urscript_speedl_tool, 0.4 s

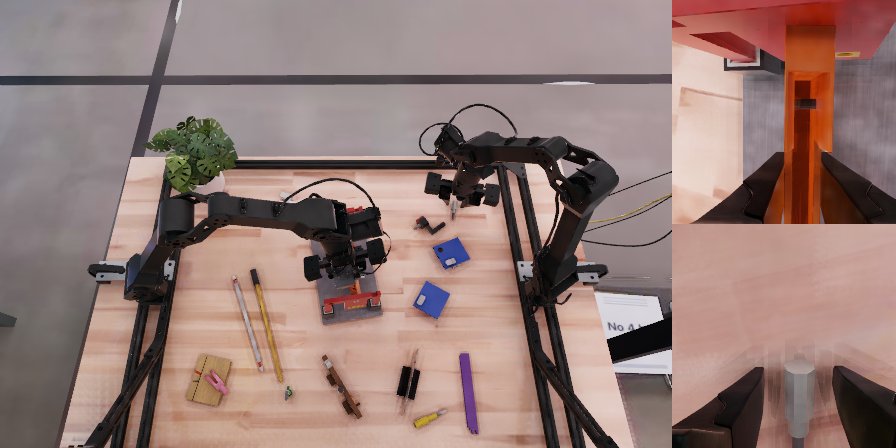R 302 1016 545, 0 100 -1, 97 0 -23, 31. L 27 954 325, 28 94 -21, -95 25 -16, 14. Camera 1029, -1 90 43, 100 1 0

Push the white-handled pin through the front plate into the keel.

speedl(in_tool([0.000, 0.000, 0.000, 0.00, 0.00, 0.00]), a=5) # right
rq_move(255) # right
speedl(in_tool([0.000, 0.000, 0.000, 0.00, 0.00, 0.00]), a=5) # left
rq_move(255) # left
